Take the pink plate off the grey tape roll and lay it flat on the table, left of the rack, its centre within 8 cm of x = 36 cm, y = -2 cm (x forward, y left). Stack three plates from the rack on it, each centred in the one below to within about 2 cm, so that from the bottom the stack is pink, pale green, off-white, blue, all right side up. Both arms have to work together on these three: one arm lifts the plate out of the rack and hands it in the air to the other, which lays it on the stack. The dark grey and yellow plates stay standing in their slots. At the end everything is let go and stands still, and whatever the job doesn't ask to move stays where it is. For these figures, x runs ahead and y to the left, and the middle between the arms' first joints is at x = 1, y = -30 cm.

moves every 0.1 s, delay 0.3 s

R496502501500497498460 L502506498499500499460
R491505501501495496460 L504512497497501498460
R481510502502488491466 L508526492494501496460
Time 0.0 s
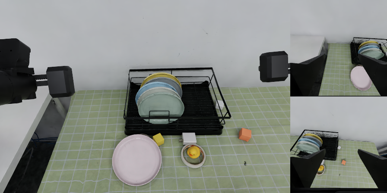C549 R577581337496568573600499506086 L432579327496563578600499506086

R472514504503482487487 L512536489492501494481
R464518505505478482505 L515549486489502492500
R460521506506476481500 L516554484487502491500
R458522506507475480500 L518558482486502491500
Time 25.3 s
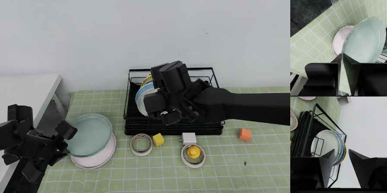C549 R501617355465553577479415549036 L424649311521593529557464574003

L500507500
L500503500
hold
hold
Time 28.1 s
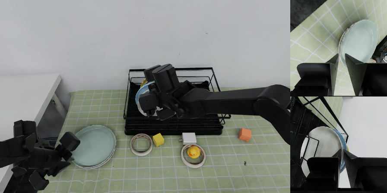C549 R497626366466553578475415547003 L422660309523592530561462569016

R500453503509500501497 L532477497508500507500
R499443503507500501497 L534478498510500506500
R499442503504500500497 L534478499511500504500
R500448503 L534478498513500502500
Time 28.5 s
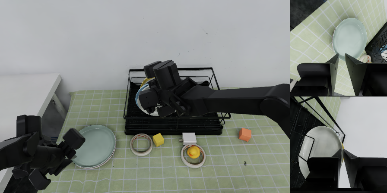C549 R497619366466549580475413542002 L430650308516592536565462566016

R500454502500500501497 L535478498513500500500
R499473496494501505497 L535478498514500498500
R498488490490502508497 L535477498514500496500
R497503484483505512497 L535478498514499493500
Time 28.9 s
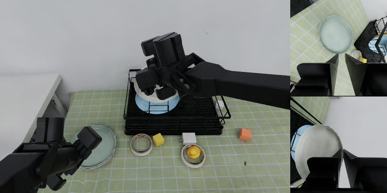C549 R497597368466544583475411537002 L444641307512585551567455559016

R497508479478506514497 L534477499514499491500
R497509478476508516497 L534477499513499488500
R496509477476509515497 L535477499512499486500
R497509477475511513497 L530481499510498487500
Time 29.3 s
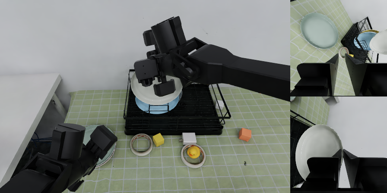C549 R496594364464554576487417554002 L459631307518573566563440549016

R496511477474512513497 L526484498508498488500
R497509479477512511497 L516490499505499491500
R497508482480511509497 L510493499503499494500
R498505487486508506497 L504497500502499497500
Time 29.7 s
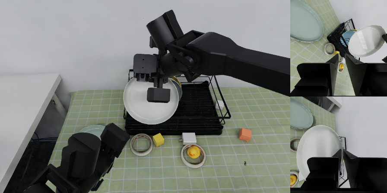C549 R495598354462571560512439579002 L472623307528557577551423539016

R498503492491505503497
R498501497496502501497
L499502499
L499502499
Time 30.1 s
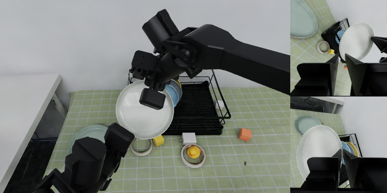C549 R494601347462580547529462588002 L476620307531551580545418535016

hold
hold
hold
hold
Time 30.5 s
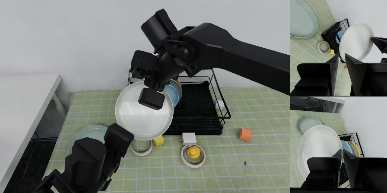C549 R494601347462581546530464588002 L476620307531551580545418535016

L501503505500500500519
L502505509500500500519
L504510517500500501508
L505514522
L504513522
L504511519501501500500
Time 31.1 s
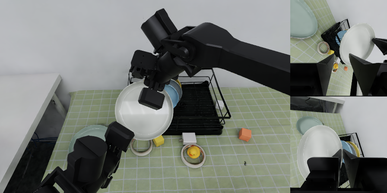C549 R494601347462581546530464588002 L476622309530551580544418536037

L503508512
L503505507
L501502503
hold
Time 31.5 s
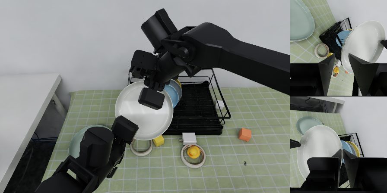C549 R494601347462581546530464588002 L478627317531551580545418535035

hold
hold
hold
L501500500500501500464
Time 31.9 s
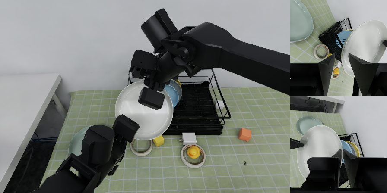C549 R494601347462581546530464588002 L478628318531551580545418535035

L500500500500500500464
L500500500499500500479
hold
hold
hold
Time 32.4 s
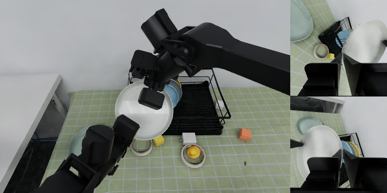C549 R494601347462581546530464588002 L478628318531551580546418535003

hold
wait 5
R501500500500500500534
R501500500500500500534
R500501499500500500527
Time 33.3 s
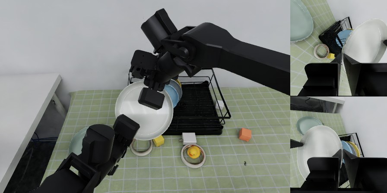C549 R494601347462581546530464588002 L478628318531552580546418535003

R500501500500500500505
hold
hold
hold
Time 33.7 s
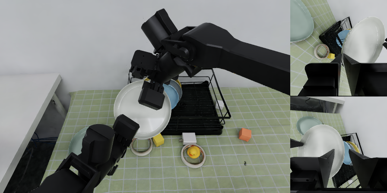C549 R494601347462581546530464588037 L478628318531552580546419535003

hold
R501498498
R503494496
R506487493 L492501499498501503497
R509484490 L485501498496501507497
R508491496505497498500 L467501497489501513497
R507500503509494497500 L454502494484502516497
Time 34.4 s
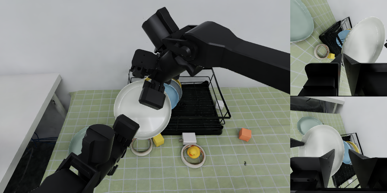C549 R495599346462581546530464588036 L477628318531552580546419536003

R504516513516490493500 L444502493480501515497
R503524520521488490500 L442502492478501512497
R503529524523488487500 L442503492478500507497
R503529523523488486500 L442507492478499503497
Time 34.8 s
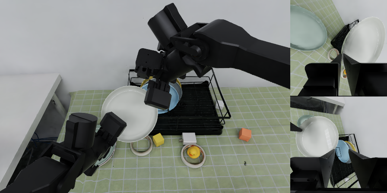C549 R497597345461578550524456587036 L463629317521570569559435548003

R503528523523489486500 L444521493479498498497
R504529523522490485500 L444532493481497494497
R503525520519492487500 L458542494487497492497
R503521517516494488500 L470545496492497493497
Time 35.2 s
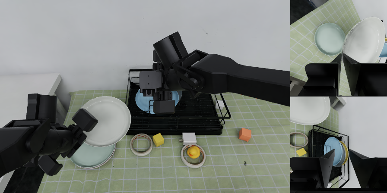C549 R499608354463566565500429571036 L439631313515588545563457564003

R501514511511496492500 L487543498496499496497
R501510507507498495500 L496537499
R500503503503499498500 L501526499
L501516500
